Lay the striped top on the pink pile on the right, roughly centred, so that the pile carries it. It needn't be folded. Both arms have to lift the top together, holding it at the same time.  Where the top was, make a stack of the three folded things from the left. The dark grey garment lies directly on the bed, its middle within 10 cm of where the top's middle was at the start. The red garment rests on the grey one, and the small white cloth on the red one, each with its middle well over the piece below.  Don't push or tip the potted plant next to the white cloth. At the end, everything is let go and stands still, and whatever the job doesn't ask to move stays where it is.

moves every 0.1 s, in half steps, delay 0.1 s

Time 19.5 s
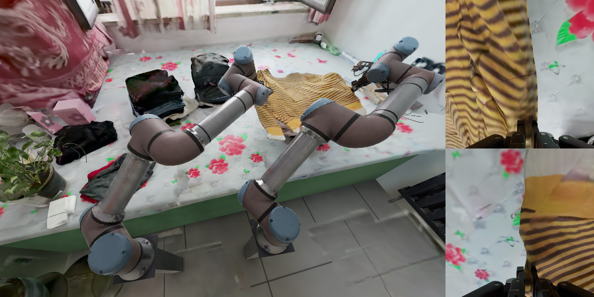C552 R694640465508590542403516484010 L544640456532585542406532507010

R537534510507500493491 L535532510505500495490
R535538510507500495491 L535536510507500495490
R535540510507500495491 L535536510507498495490
R535540510505500495491 L533536510507498493490
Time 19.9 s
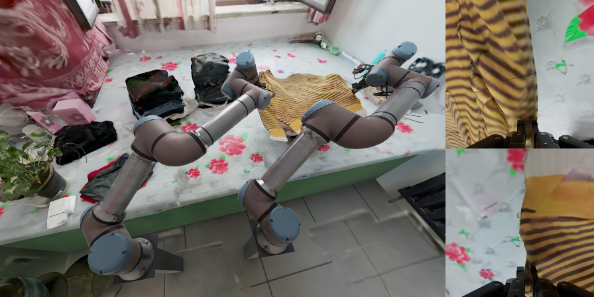C552 R699644467511589545403520485010 L549644458534583544407535508010

R534540512505500495491 L532536512507498493490
R534538512505500495491 L531534511507500495490
R531540509505500495491 L529538509505500497490
R529542509 L525540508
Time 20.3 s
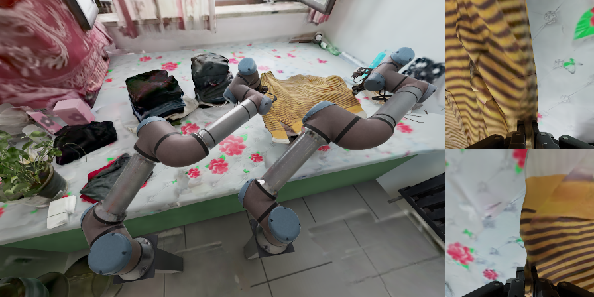C552 R702648468513588546404522485010 L552648459536581546407537508010

R525546506 L523542508
R523548506 L523544508
R523548506 L521542508
R521548506 L521544506
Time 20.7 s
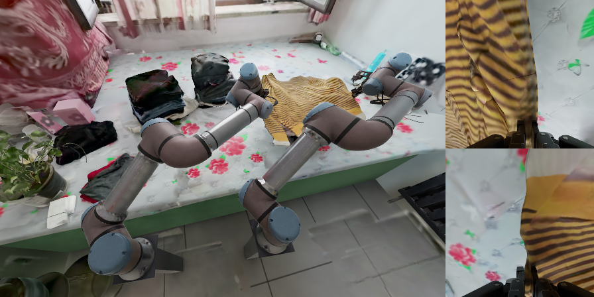C552 R705653469514587548404523485010 L555654460536581547407537508010

R521548506 L521544506
R521544506 L521542506
R519544505 L513542504
R518546503498500500491 L508542503498500502490
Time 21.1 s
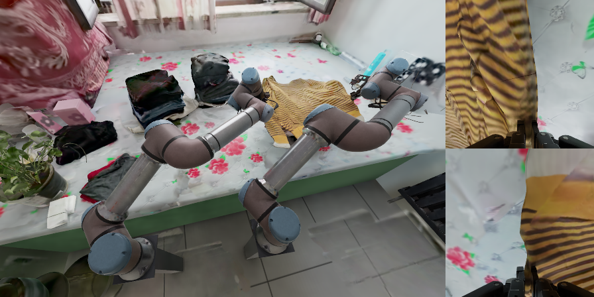C552 R707659470514587547404523485010 L558659460536581547407537508010

R516548503 L504544503
R516548501498500502491 L500548502493500503490
R516550501498500502491 L498550502493500505490
R514550500495500503491 L496552501493500505490
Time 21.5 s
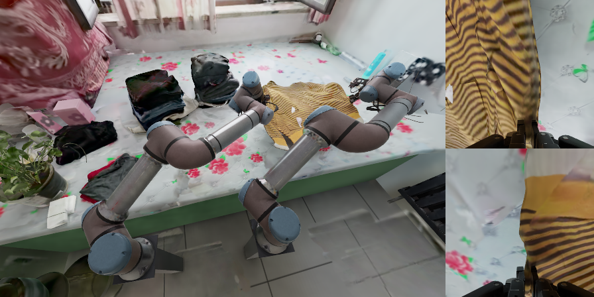C552 R709665470513587547404523485010 L558664460536582545407536508009

R514550500 L494550501493500505490
R512548500 L494548501493500505490
R508550499 L496548499493500505490
R504552499497500504491 L498548500495500503490
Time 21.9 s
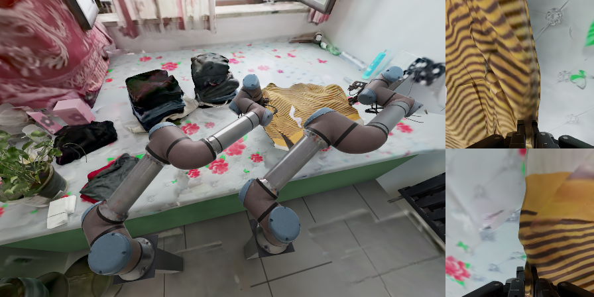C552 R710669470513588545404522485010 L558669460534583543406535507009

R502552500 L500550500
R500554500495500503491 L502550500497500504490
R496556499495500503491 L502552500
R494558499495500505490 L502552500495500503490
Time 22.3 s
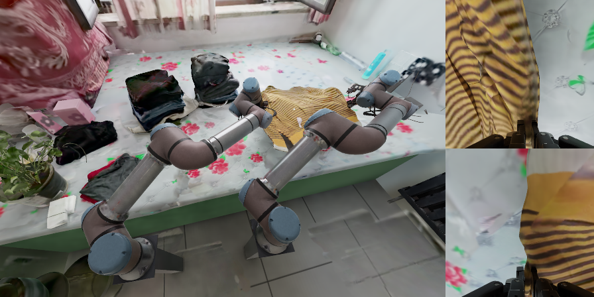C552 R711674470512589545403521485010 L557675460533585542406534506009

R492560499495498505490 L504552501
R490558500495498505490 L504550501
R488560500495498505490 L506548499
R486562502495498507490 L511546498
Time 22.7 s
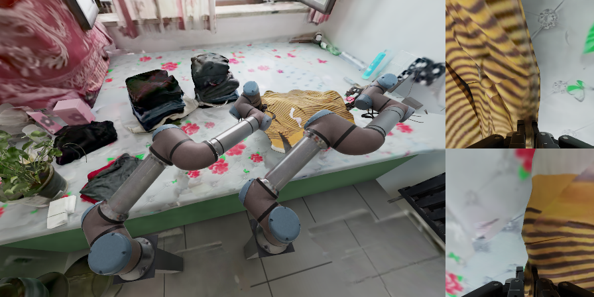C552 R711680470511590543403520485012 L557682461531586541405532505009

R484560501495500507490 L513546498
R486556502495500507490 L513550496
R490554500493500507490 L511552498
R490556500493500507490 L511552498
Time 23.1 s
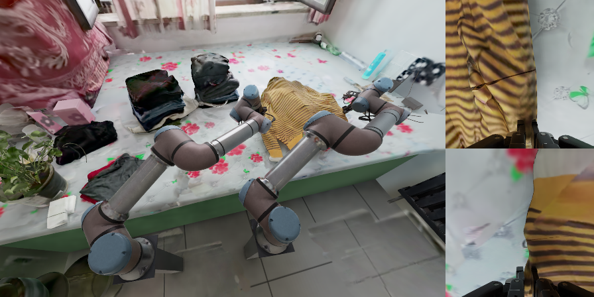C552 R710686470509591541403517484011 L558686461532586540406532505009

R490554500493500505490 L511552498
R490550500493500505490 L508550499
R492538501495500503540 L506538499500500500540
R494526501497500504540 L504526499500500500540
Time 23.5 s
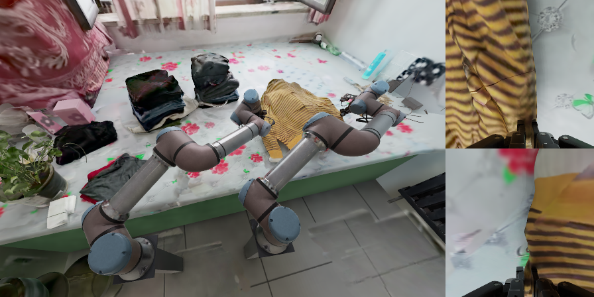C552 R709693470507592538402514484011 L559693461532586540406533506009

R496516501498500502540 L504514499500500500540
R498510500500500502540 L502508498500500500540
R498506500500500500534 L502506498500500502531
R498504500500500500518 L502504498500500502515
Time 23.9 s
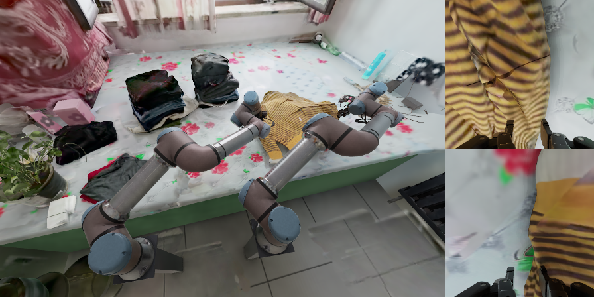C552 R708695470506592538402513483049 L560695461532586540406533505050

hold
hold
hold
hold
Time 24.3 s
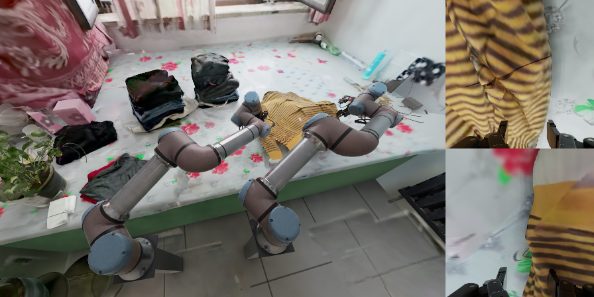C552 R708696470506592538402513483051 L560695460531586540405532505050

R500496502
R502496502
R502496500
R502496500
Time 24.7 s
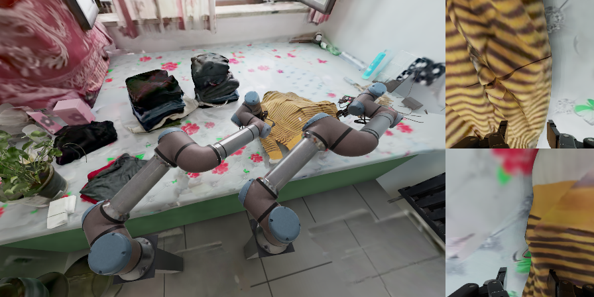C552 R708696470506592538402513483051 L560695460531586540405532505050

R503468494 L492470497
R502440488 L487442494
R505406468 L467406482
R509380451 L450374473
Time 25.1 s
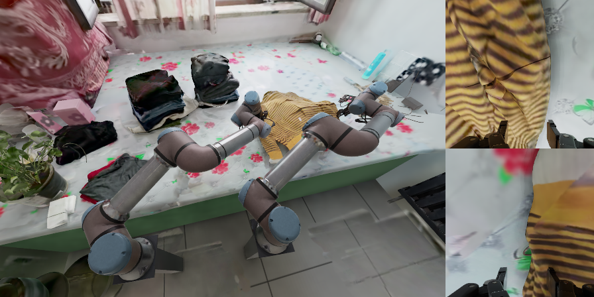C552 R708692469506592538402513483051 L559692460531586540405532505050

R513370427 L428364461
R513366411 L411360452
R516372395 L398364444
R513404415 L418396455
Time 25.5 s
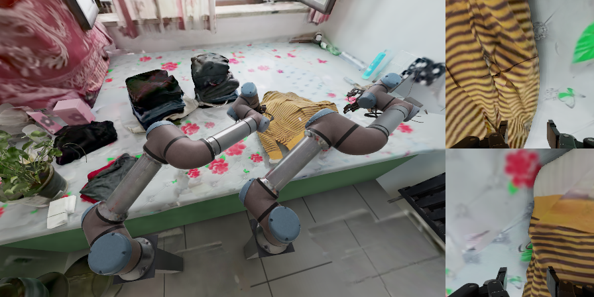C552 R710675461506592538402514483051 L551677455531586540405531505050

R514408409 L413400452
R515412401 L407402449
R518408387 L396396443
R514428407 L415416453
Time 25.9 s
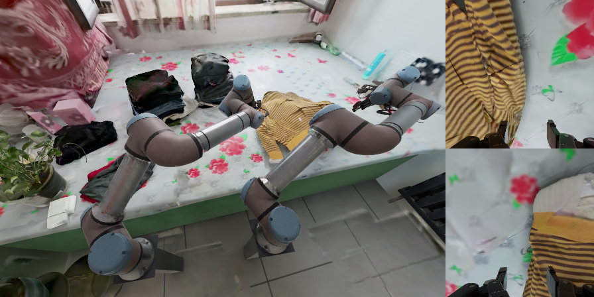C552 R711665451506592538402514483051 L542666450531586540405531505050

R510450433 L439440467
R505474460 L463464479
R501488480 L479480490
R502496490 L489486496
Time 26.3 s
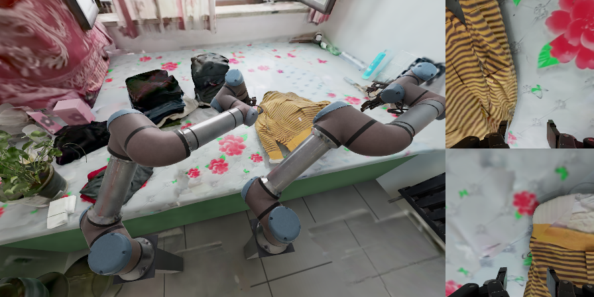C552 R713658442506592538402514483051 L533659445531586540405531505050

R501500494 L494490499
R501502496 L496492501
L498494502
hold
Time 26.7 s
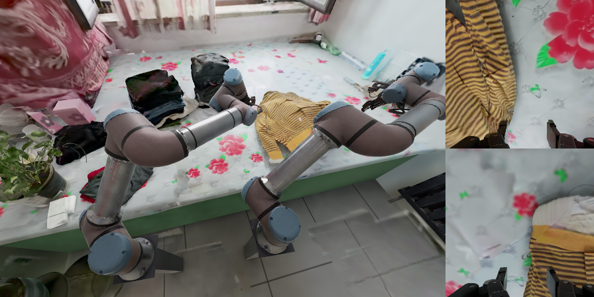C552 R713657441506592538402513483051 L532657445531586540405532505050

hold
hold
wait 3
L502504500
L502504498
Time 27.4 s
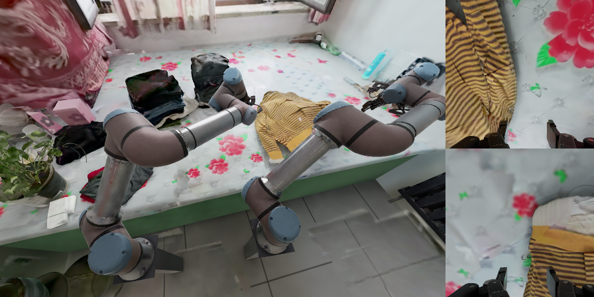C552 R713657441506592538402513483051 L532657445531586540405532505050

L500506498
L500506498
L500504498
L500504498
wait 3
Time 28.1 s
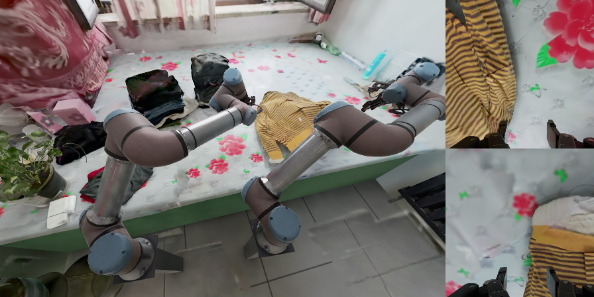C552 R713657441506592538402513483051 L532657445531586540405532505050

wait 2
L494498499
L477496492499500504500
L450494481501502508500
L416488467500502514500
L379486451500504522500
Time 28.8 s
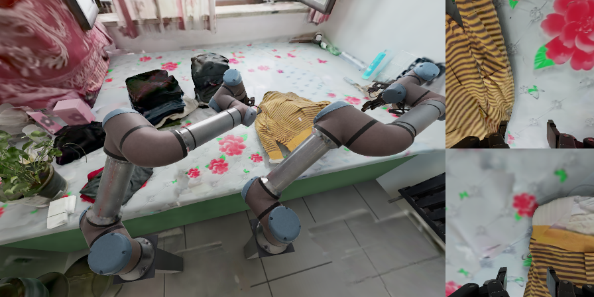C552 R713657441506592538402513483051 L530658443530587540405530506050

L339488432499504528500
L307490410498506534500
L272496387497508540500
L315498407498506532500
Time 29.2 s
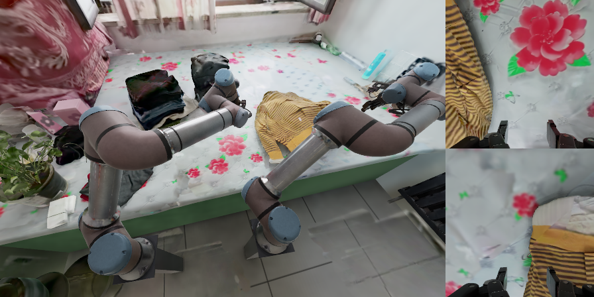C552 R713657441506592538402513483051 L510657434519590539402518508050

L296504391498508536500
L272514373495510540500
L315512395496508532500
L285522371494510535500
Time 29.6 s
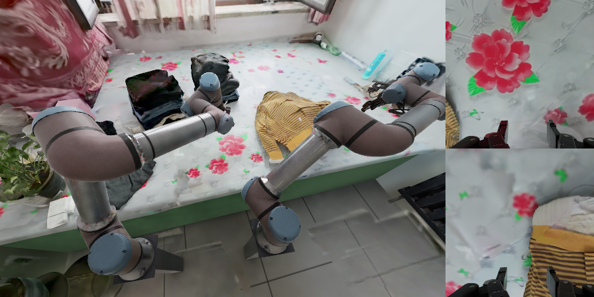C552 R713657441506592538402513483051 L485658421507593537401503511050

L260532351493512539500
L304528377492510533500
L276540352492512537500
L334532390493508527500
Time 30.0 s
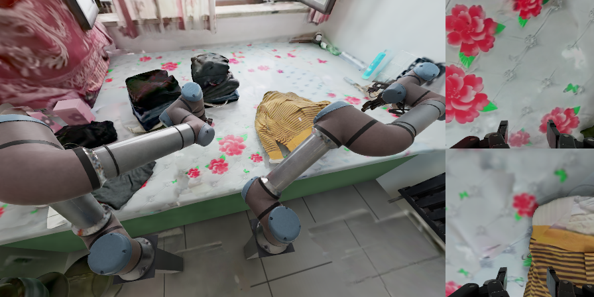C552 R713657441506592538402513483051 L463661407496594535402490515050

L303546362490510533500
L276560339489512539500
L314550366491512531500
L291564346488514534500
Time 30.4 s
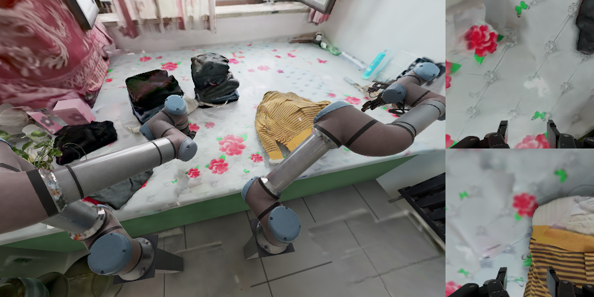C552 R713657441506592538402513483051 L440666391484594532405477520050

L283574334488514536500
L326562366489512529500
L316572354488512532500
L317580350486512532500
